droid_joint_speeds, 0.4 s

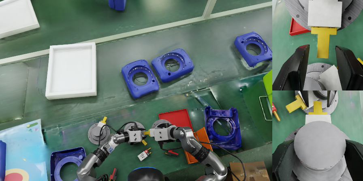R joints -46 -57 32 -19 8 32 60, 292 -91 137, 24 51 -82, 95 6 32, 52. L joints -54 46 -60 11 -26 -2 -30, 305 -19 86, 22 -85 -48, -94 -6 -32, 31. Camera 47 34 1167, 42 -2 -91, -6 -100 0

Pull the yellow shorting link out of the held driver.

[0.00, 0.00, 0.00, 0.00, 0.00, 0.00, 0.00, 0.87, 0.00, 0.01, -0.01, -0.04, 0.01, 0.04, 0.03, 1.00]
